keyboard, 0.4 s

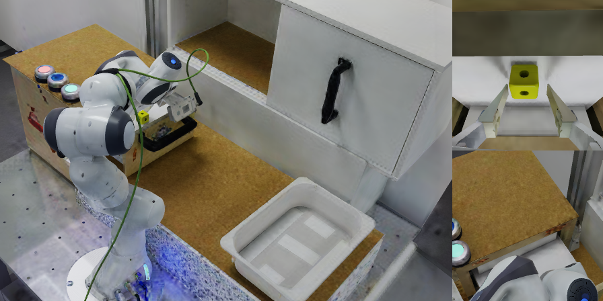R -246 1127 1476, -38 87 32, -67 -2 -74, 56. Camera 1267, 4 66 75, 100 -6 0

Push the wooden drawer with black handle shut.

> d31 r44 s27 k5 l5 x43
